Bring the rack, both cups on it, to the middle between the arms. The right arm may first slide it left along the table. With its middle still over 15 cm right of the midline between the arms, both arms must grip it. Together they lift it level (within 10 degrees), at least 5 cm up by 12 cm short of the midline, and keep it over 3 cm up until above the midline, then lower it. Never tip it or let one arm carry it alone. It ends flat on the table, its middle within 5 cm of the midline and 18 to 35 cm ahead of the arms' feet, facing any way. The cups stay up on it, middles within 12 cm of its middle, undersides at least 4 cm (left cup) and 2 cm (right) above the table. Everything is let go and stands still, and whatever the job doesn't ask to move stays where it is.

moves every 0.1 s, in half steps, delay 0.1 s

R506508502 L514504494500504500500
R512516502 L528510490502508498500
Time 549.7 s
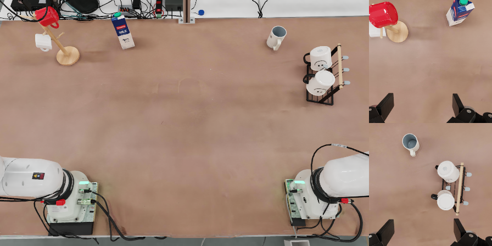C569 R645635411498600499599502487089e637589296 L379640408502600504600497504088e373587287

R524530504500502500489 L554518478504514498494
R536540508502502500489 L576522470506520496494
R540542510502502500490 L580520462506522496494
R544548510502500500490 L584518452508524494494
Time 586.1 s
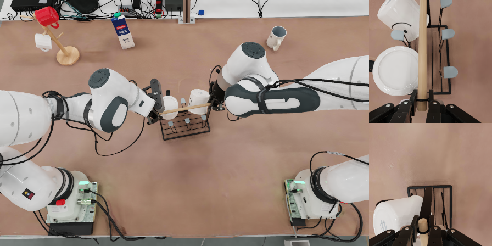C569 R525714351477597498517502401020e619589287 L472714340537593508518501402020e381585270

R458512484502502508490 L554496516508504488490
R458512486502502508490 L554498518508504488490
R458512486504502508490 L554498518508504488490
R460508486504502508490 L556494516508504488490
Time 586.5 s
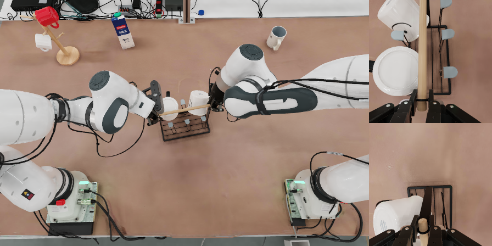C569 R525717351478597497517501401020e618589289 L472716340538592507518500402020e382585272

R460506486504502508490 L556492518510504490490
R460506486504502506490 L556492516508504490490
R460506486504502506490 L556492516508504490490
R460506484504502506490 L556494516508504490490
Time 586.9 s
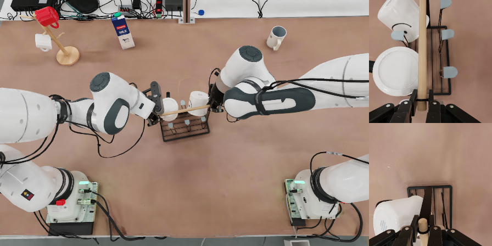C569 R525718351478597497517501401020e618590290 L472718340538592507518500402020e383586273

R460508484504502508490 L556496516508504490490
R460508484504502508490 L556496516508504488490
R460508484504502508490 L556496516508504488490
R500500500500500500490 L500500500500500500490
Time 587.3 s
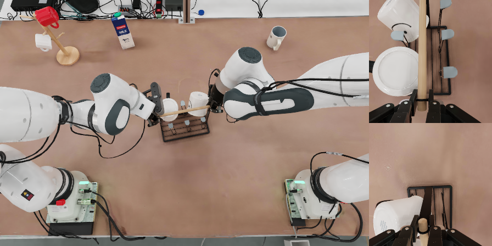C569 R525720351478597498517501401020e617590291 L472719340538592507518500402020e384586274

hold
hold
hold
hold
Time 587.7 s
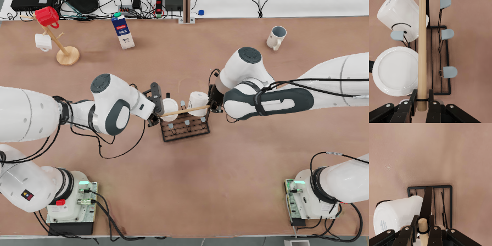C569 R525720351478597498517502401020e617590291 L472720340538592507518500402020e384586274

hold
R500500500500500500520 L500500500500500498519
R500500500500500500520 L500500500500500498519
R500500500500500500520 L500500500500500498519
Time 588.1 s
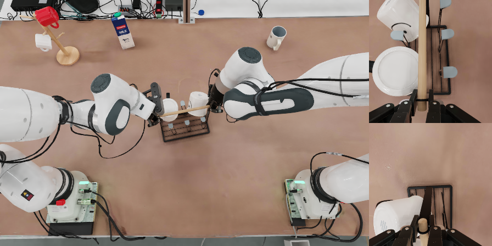C569 R525720352478597498517502401024e617590291 L472720339538592507518500402024e384586274

R500502496500500500511 L502498502502500498512
R500506488 L502498504
R498506484 L502498504
R500506486 L500498506
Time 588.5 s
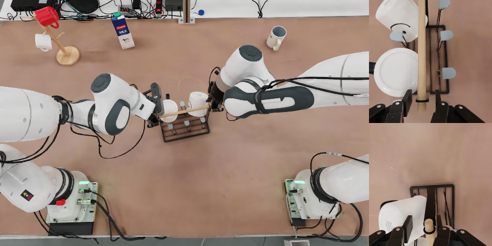C569 R525719353477597498516502401039e617590291 L472720339538592506518499402039e384586274

R502506488 L500500506
R504506492 L500500506
R504506494
R504504496
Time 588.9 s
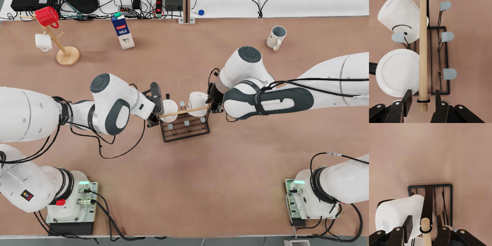C569 R525719352477597498517502402039e617590291 L472719340538592507518500402039e384586274

R504492498 L494494500
R506480500 L490484498
R510456502 L482464496
R516434504 L474444492
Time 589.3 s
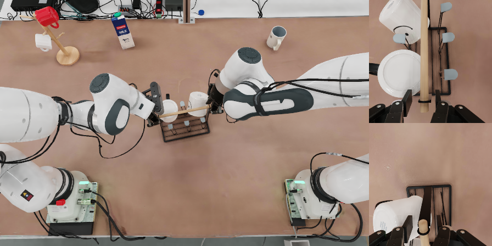C569 R525720351478597497517501402039e617590290 L472718340539592508519501402039e383586273

R522404506 L462422488
R528380508 L450404488
R532374508 L442402490
R532376506 L440406492500498506500
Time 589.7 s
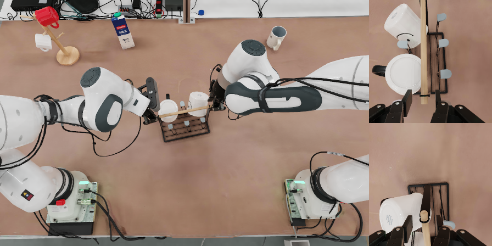C569 R526711351478597496516500401039e620588285 L470708339541591507517500401039e376585264

R530394504 L444424494500496508500
R526410504 L448438496500496508500
R520432504 L456460500500496508500
R516446506 L462474502500496508500
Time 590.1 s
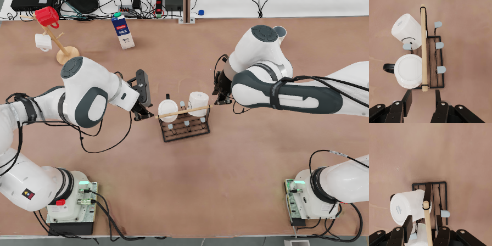C569 R530697351479598498516501401039e623586275 L465695337542590507516500401039e367587252

R512462506 L470490504500494510500
R510470506 L474498506500494510500
R508474506 L478504508500494510500
R506476504 L478504508500496510500
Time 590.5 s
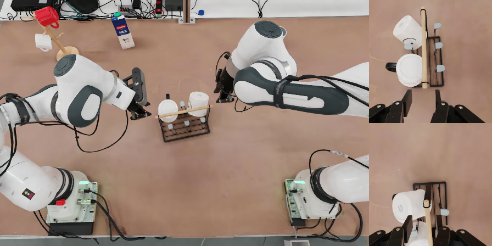C569 R530695351479598498516501401039e624586273 L464692337542590507516500401039e365589248

R506476504 L478504508500496510500
R506476504 L480504508500496510500
R506478504 L482502508500496508500
R506484504 L490500504500498506500
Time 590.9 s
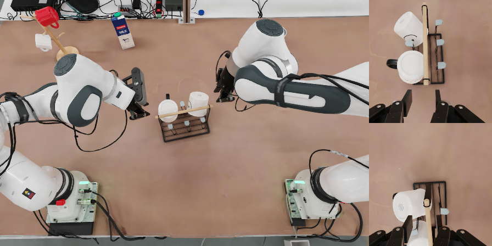C569 R531693352478597497517501401039e624586273 L462693337540591507517500401039e365589248

R504492500
hold
L506498500
R500504500 L506498500
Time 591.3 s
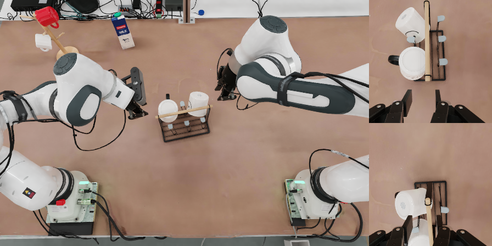C569 R531691352477597498517502401039e625586271 L460693338538592508518501402039e365589247

R500504500 L504498502
R500504500
R500504500
R500504500
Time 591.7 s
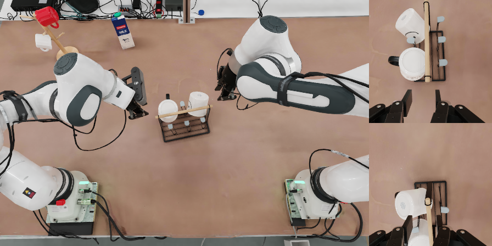C569 R531691352477597498517502401039e625586271 L461693338538592508518501402039e365589247

R500504500
R500504500
R500504500
R500504500
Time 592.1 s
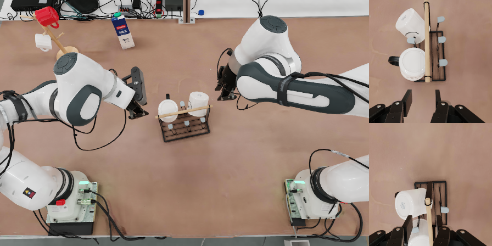C569 R531691352477597498517502401039e625586271 L461693338538592508518501402039e366589247

R500504500
hold
hold
hold
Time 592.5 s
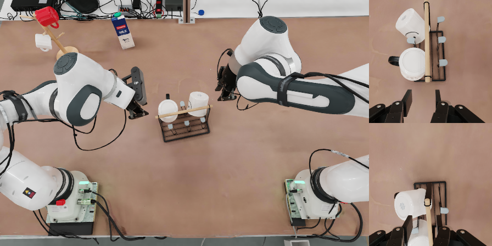C569 R532691352478597498517502401039e625586271 L461693338538592508518501402039e366589247

hold
hold
hold
hold
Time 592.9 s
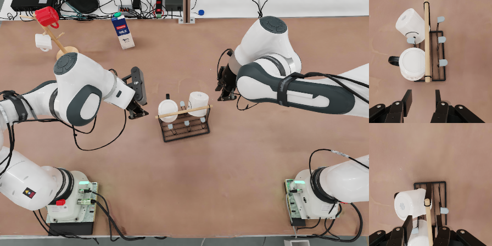C569 R532691352478597498517502401039e625586271 L461693338538592508518501402039e366589247

done
